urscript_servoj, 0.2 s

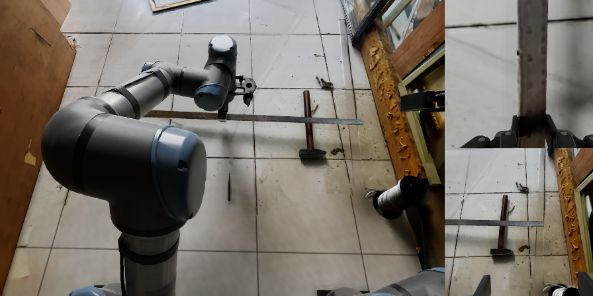R joints -71 -54 -112 -77 80 16, 378 -362 434, 49 -1 -87, 1 -100 1, 88. L joints -102 -123 -91 -57 90 81, 612 32 46, -1 0 -100, -100 6 1, 29. Camera 41 18 892, 46 1 -89, 2 -100 -1
servoj([-1.2382, -0.9344, -1.9498, -1.3447, 1.4037, 0.2777]) # right
rq_move(0) # right
servoj([-1.7874, -2.1518, -1.5805, -0.9891, 1.5683, 1.4065]) # left
rq_move(170) # left

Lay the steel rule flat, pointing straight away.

servoj([-1.7881, -2.1191, -1.5595, -1.0365, 1.5673, 1.4053]) # left
rq_move(255) # left
